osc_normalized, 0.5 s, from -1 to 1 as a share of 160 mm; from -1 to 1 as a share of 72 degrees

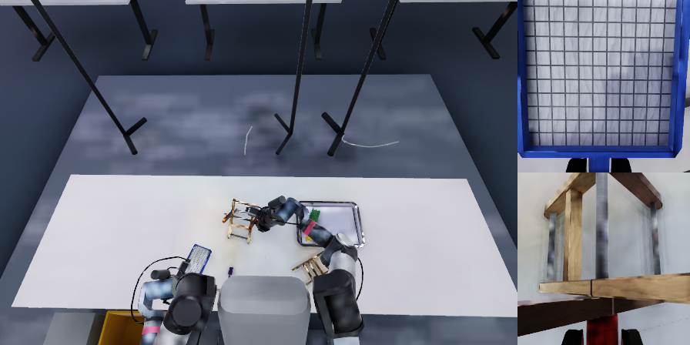R 394 27 117, 12 49 -87, 97 -25 -1, 22. L 99 361 90, 23 -12 -97, -33 -94 3, 12. Camera -103 4 1400, 53 2 -85, 2 -100 -1

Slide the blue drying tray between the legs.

[0.000, 0.000, 0.000, 0.000, 0.000, 0.000, 1.00, 0.173, -0.567, -0.127, -0.054, 0.087, 0.016, 1.00]
